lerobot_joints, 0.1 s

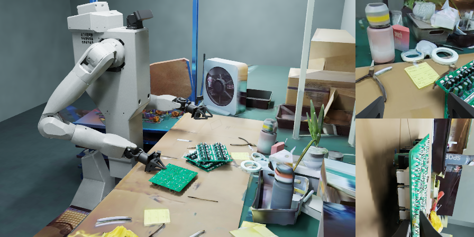R joints 37 -28 20 111 64 -34 -15, 344 -236 33, 96 -14 -25, 25 -3 97, 8. L joints -29 9 3 -123 11 16 13, 462 212 183, 94 -27 -20, -26 -96 7, 61. Camera 949 -1727 898, -31 89 -34, 94 33 0
{"right_j1.pos": 37.0, "right_j2.pos": -27.9, "right_j3.pos": 20.4, "right_j4.pos": 110.6, "right_j5.pos": 64.3, "right_j6.pos": -34.1, "right_j7.pos": -14.6, "right_grip.pos": 9, "left_j1.pos": -29.5, "left_j2.pos": 9.0, "left_j3.pos": 3.5, "left_j4.pos": -122.7, "left_j5.pos": 10.7, "left_j6.pos": 15.7, "left_j7.pos": 12.7, "left_grip.pos": 68}

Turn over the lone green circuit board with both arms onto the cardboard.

{"right_j1.pos": 37.3, "right_j2.pos": -27.2, "right_j3.pos": 20.0, "right_j4.pos": 110.4, "right_j5.pos": 65.1, "right_j6.pos": -33.7, "right_j7.pos": -20.2, "right_grip.pos": 0, "left_j1.pos": -29.6, "left_j2.pos": 8.8, "left_j3.pos": 3.3, "left_j4.pos": -122.7, "left_j5.pos": 10.6, "left_j6.pos": 15.8, "left_j7.pos": 12.7, "left_grip.pos": 69}
